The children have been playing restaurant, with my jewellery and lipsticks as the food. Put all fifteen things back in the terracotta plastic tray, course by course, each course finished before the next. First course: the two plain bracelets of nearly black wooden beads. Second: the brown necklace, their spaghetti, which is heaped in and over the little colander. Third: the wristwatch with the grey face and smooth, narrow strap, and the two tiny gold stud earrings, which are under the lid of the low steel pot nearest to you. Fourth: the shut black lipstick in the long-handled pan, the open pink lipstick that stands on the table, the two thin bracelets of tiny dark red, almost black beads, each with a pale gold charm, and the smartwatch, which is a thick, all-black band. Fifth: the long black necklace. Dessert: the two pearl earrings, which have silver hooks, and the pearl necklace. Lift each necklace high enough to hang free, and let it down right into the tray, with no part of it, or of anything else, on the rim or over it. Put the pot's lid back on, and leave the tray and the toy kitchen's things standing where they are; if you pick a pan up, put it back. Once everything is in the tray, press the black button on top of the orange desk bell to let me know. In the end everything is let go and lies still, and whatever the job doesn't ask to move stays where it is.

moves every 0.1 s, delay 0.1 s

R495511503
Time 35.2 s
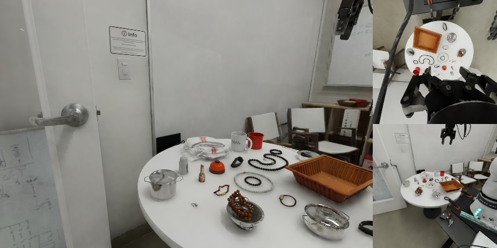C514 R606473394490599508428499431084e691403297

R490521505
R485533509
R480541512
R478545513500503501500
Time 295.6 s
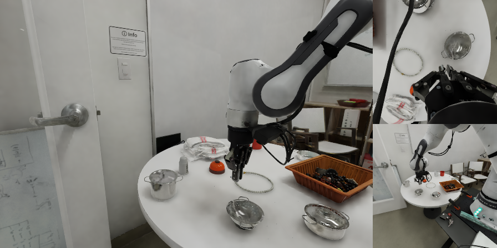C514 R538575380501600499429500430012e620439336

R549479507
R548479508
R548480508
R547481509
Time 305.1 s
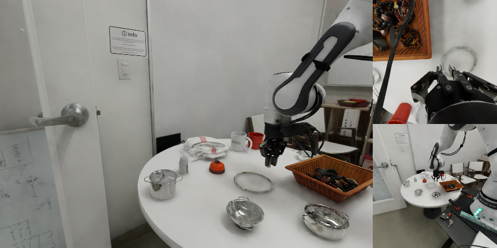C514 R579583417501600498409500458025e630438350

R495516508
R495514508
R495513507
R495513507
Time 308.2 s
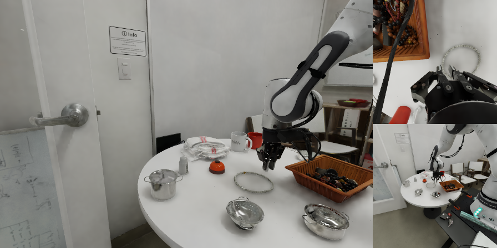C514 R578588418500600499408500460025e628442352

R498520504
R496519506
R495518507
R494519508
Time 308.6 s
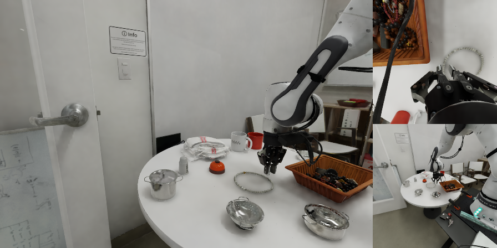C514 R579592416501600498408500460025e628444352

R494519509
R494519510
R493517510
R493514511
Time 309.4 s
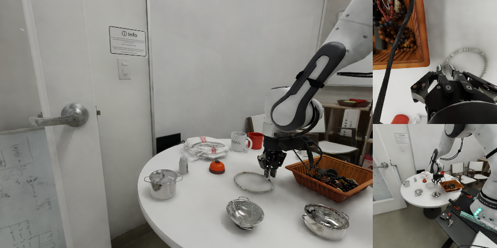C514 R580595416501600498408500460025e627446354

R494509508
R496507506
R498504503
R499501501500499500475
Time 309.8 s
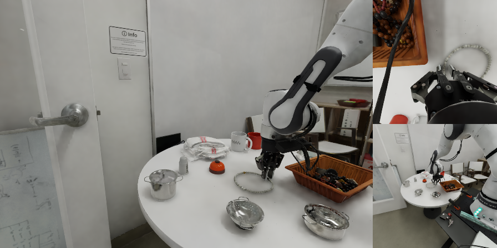C514 R578598418500600499408500460025e626449354

R500498500500499500475
R501498500500499500477
R502498499500500500487
R502498499500500500493
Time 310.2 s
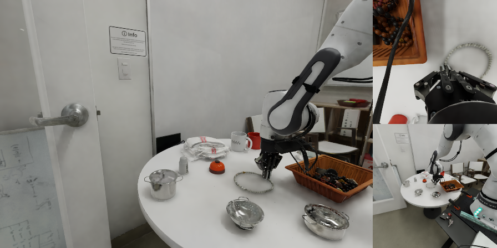C514 R578598419500600500408500460007e626450355

R501498498500500500493
R501498498500500500493
R501498498
R501498498
R501498498
R501498498
R501499498
R501498498
R501499498
R501498498
R501498498
R501499499
hold
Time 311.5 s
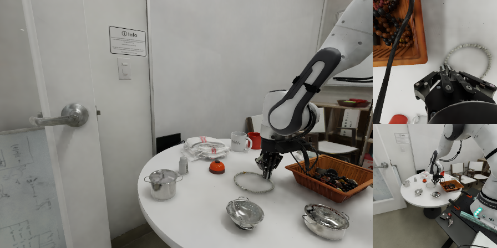C514 R578598419500600499408500460007e626449355

hold
hold
R500492500
R500483500
R500467500
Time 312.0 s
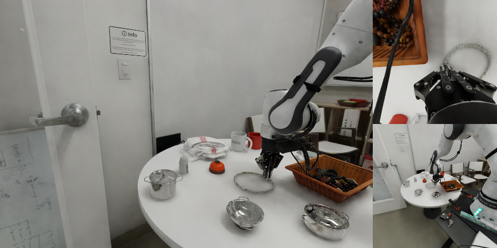C514 R578597419500600500408500460007e626448354

R501453499
R503438498
R505427496498500498493
R508421496498499497493
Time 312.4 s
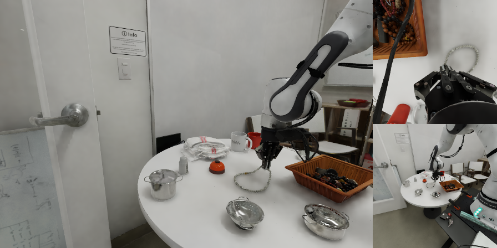C514 R576585420497600500408498460007e630440351

R509419495499499496493
R511424495499499496493
R512429495500500495493
R512438496500501495493
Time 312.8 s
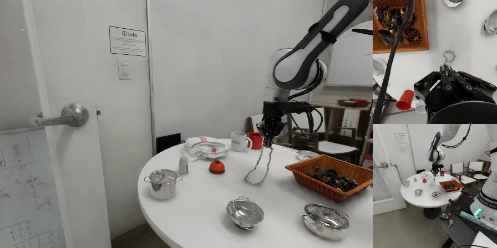C514 R575561419496600499409496459007e636428344

R511445498500501495493
R512449499500502495493
R513451500500502495493
R517451500501502495493
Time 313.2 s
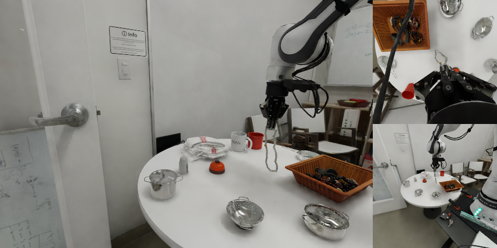C514 R576544418496600498409496458007e643419338

R520449499501502495493
R526449498501502495493
R531450497501503495493
R539458496501503495493
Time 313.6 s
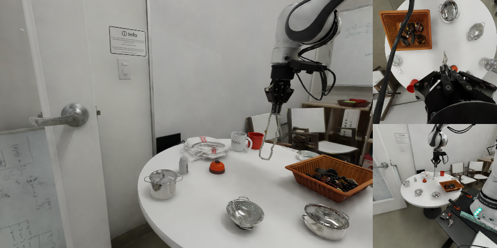C514 R578531418496600498410496457007e648415334

R544466494501503495493
R550478493501503495493
R554487492501502496493
R557494492501502496493
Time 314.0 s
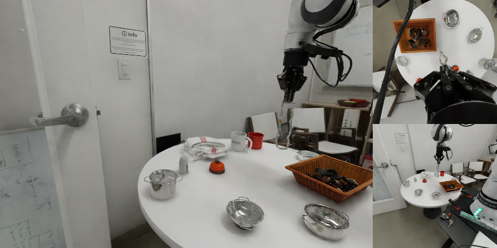C514 R589520416497600499409497459007e658409328

R558496493501501496493
R557497495501500497493
R556496496502500498493
R555496497503500498493
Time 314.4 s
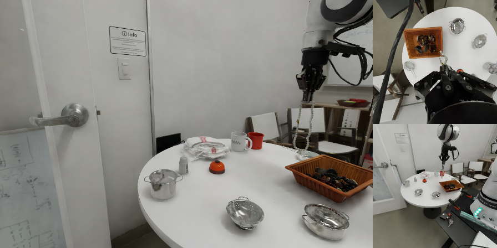C514 R602519413498600497409497460007e665406324

R555496497503500498493
R553496497503500498493
R552496498503500498493
R548501499503500498493
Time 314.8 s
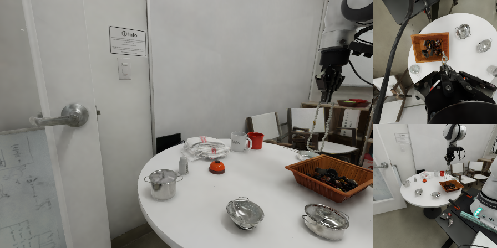C514 R619520410499600497409497459007e674403319

R545506500503500498493
R539517501503500498493
R534526502503500498493
R529535502503500498493
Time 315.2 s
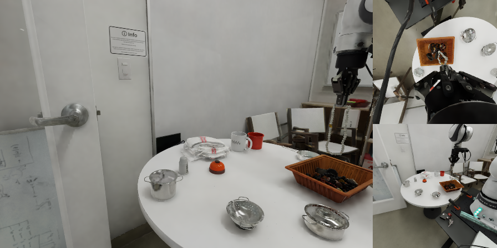C514 R630523408498600497409497459007e679403315

R526540503502500497493
R522543503502501497493
R518546504502501497493
R513547503502501497493
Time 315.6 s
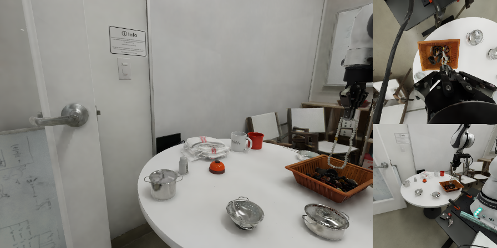C514 R636534405498600498409497459007e678403317

R509548502
R503547501
R497547500
R490546498
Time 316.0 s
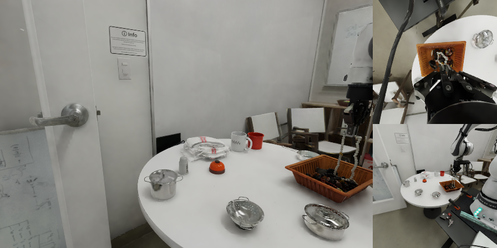C514 R638548402499600499409498459007e672404323

R485547497
R483547498
R482548499
R481548501
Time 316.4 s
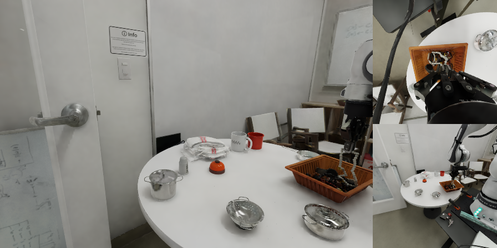C514 R634561397499600499408498460007e663408330

R480548503
R485536508
R485534512
R486531515
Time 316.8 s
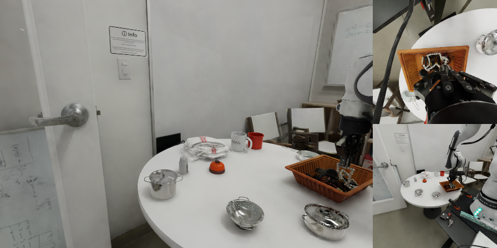C514 R630571393500600499409499459007e655412336

R485530515
R487525515
R488523514
R488521514
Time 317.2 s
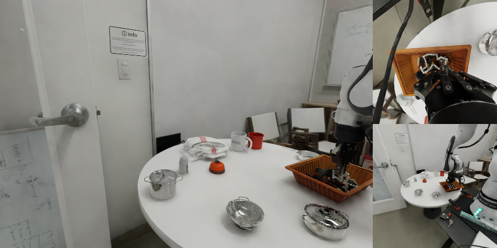C514 R627578393500600499409500459007e650417341

R488519514
R489518514
R490517514
R491516514
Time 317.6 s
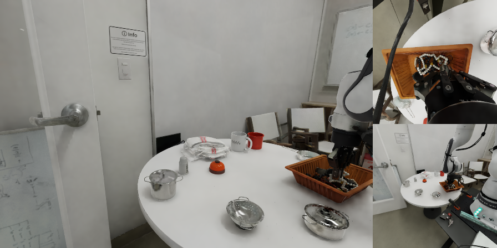C514 R626582393501600499409500459007e647420343

R490515514
R490515513
R491514513
R491513513
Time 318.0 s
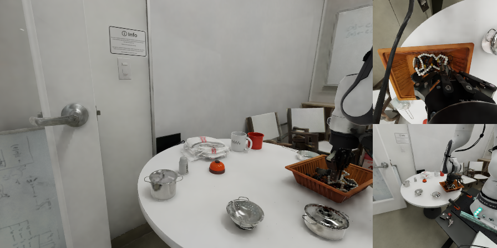C514 R625584393501600500409500459007e646421344

R492513512
R492513512
R492513512
R492513512500500501515
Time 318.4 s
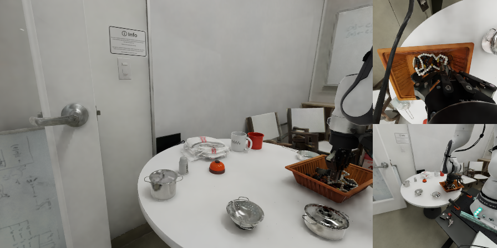C514 R625584393500600500409500460007e646421345

R492512512500500500515
R492512512500500500515
R492511512500500500506
R493509511
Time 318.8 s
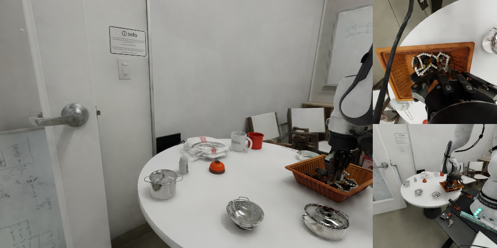C514 R624585394500600500409500459022e645422346

R496506508
R499502505
R500499502
R500497500
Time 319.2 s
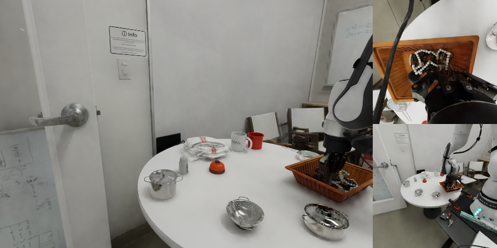C514 R623588397501600500409500459021e644425348

R500496498
R500497497
R500497497
R501497498
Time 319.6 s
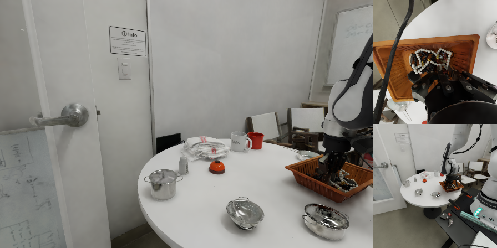C514 R622588397500600500409500459021e644425348

R501497498
R501497498
R501497498
R502497498
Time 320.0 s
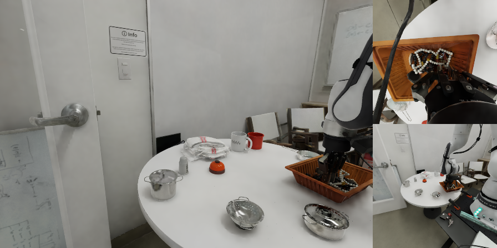C514 R622588397500600500409500459021e644425348

R502498497
R502498497
R502499498
hold
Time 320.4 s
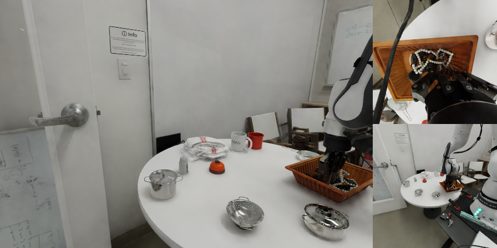C514 R622587397500600500409500459021e644425348

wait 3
R501489501
R503477502
R513463507
R522452511
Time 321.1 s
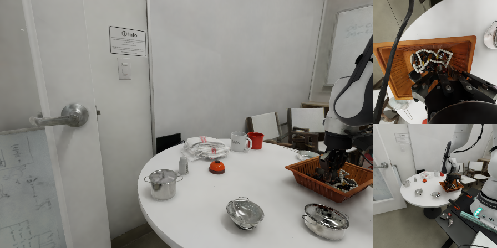C514 R623586397500600500408500460021e645423347

R532458514500499500478
R538468516500499500478
R541488516500498499481
R543505518499498498491
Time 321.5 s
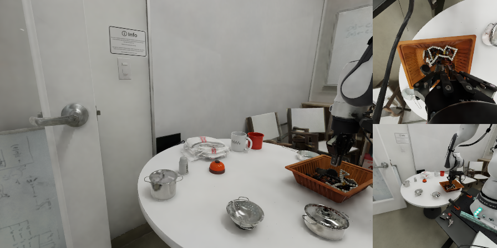C514 R631573402499600500408499461004e653416341

R533516514
R522523511
R509526508
R500528508
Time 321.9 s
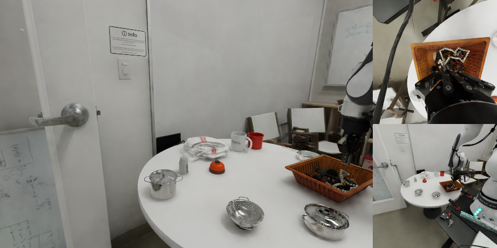C514 R642575405499600498408499461000e657416344

R497529511
R497530513
R498529515
R499529516
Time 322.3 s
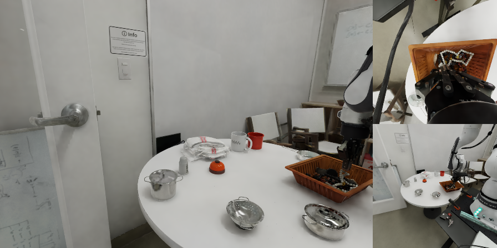C514 R642580404500600497408499460000e655419348

R498523515
R498518513
R497513512
R496510511
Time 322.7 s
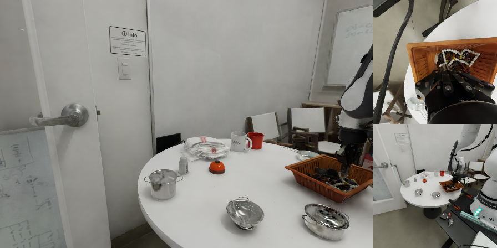C514 R643584405500600497408499460000e654422352

R496509511
R497508510
R498496508
R499483506
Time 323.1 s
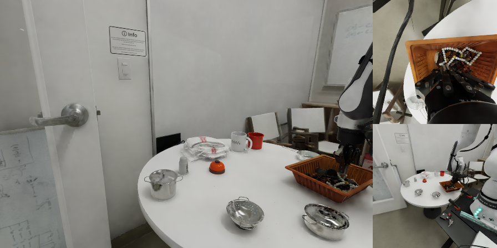C514 R642585407500600498409499460000e654423352

R493465505
R487450504
R484454500
R485463496
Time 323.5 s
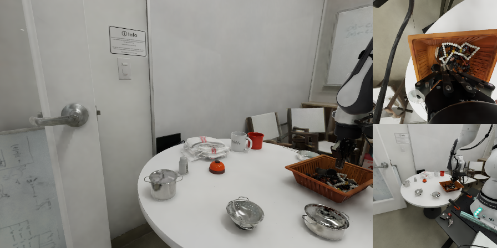C514 R640579411500600500409500459000e654421350

R490476493
R495486492
R499491492
R501493493
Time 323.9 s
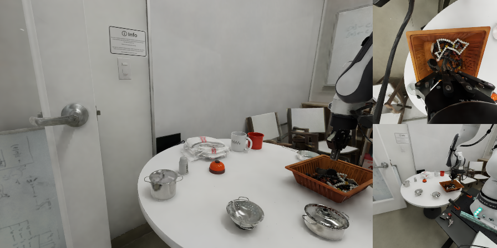C514 R635573411498600501409499459000e655417345

R502493493
R503493494
R503493494
R503493494
R501493494
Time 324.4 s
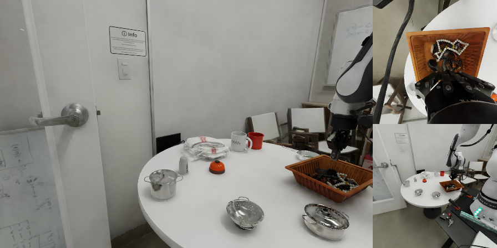C514 R636573411499600500409499459000e655417344

R500494496
R500496496
R501498497
R502500497
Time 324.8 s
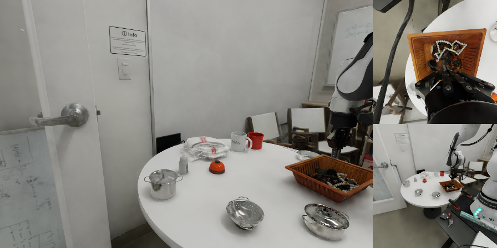C514 R635571410500600499409500459000e655416343

R502501498
R501501499
hold
hold
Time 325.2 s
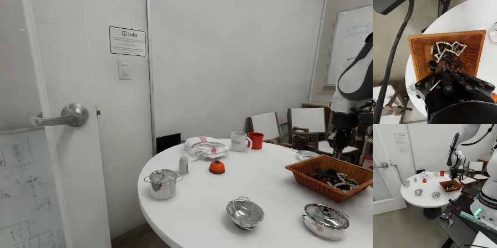C514 R636571409501600498409500460000e655416342

hold
R488500504
R477499507
R463499511
R454500514
R450502516
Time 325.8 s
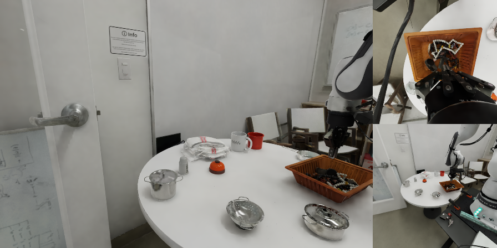C514 R630570410500600500409500459000e653416342

R449505518500500500500
R449508519
R450511519
R449512519
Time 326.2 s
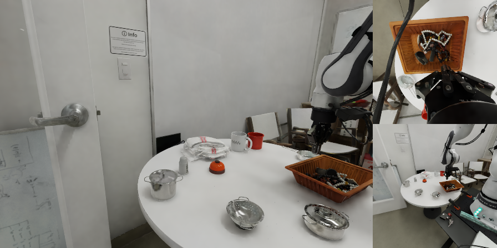C514 R616567413499600501409499459000e649418341

R449512519500501500500
R448512519
R448512519
R448512518
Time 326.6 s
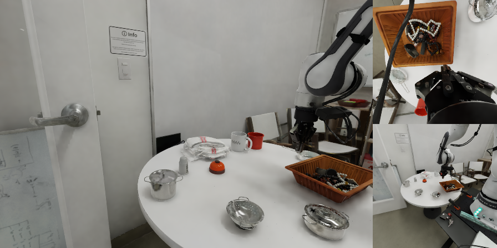C514 R602567417498600502409499460000e643421342

R447512519
R447513518
R446513518499500499500
R446514518
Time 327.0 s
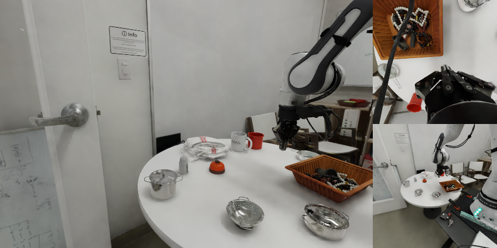C514 R589567420498600502408499460000e638426344

R446515518500500500500
R445515518
R445516517
R445516517
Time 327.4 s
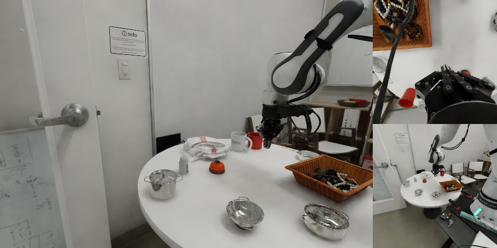C514 R575567424498600503408499460000e632432345

R445517517
R444517517499500500500
R444518517
R444519516
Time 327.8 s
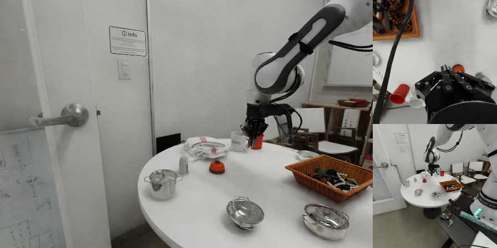C514 R562566427498600504408499460000e627438347

R443520516500500500500
R445521515
R449522513
R457522511
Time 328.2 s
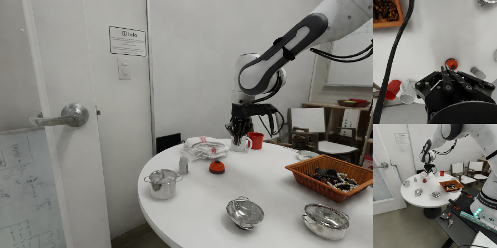C514 R547567431498600505408500460000e621449349

R463522510
R469522508
R473521507
R476520506
